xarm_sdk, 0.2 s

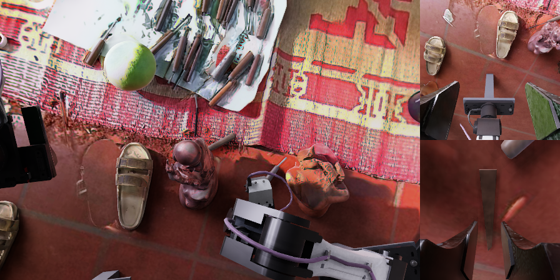R 96 -109 23, 25 2 -97, 5 -100 -1, 31. L 273 288 508, 39 0 -92, -1 -100 0, 86. Camera 179 11 1090, 15 -2 -99, -12 -99 0
right.set_servo_cartesian([95.7, -109.0, 23.4, -179.6, -14.5, 2.5])
right.set_gripper_position(301)
left.set_servo_cartesian([272.9, 288.4, 507.7, 179.9, -23.0, -0.4])
left.set_gripper_position(845)

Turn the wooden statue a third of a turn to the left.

right.set_servo_cartesian([97.9, -105.9, 46.8, -179.6, -13.9, 2.5])
right.set_gripper_position(308)
left.set_servo_cartesian([272.9, 288.4, 507.8, 179.9, -23.1, -0.4])
left.set_gripper_position(850)
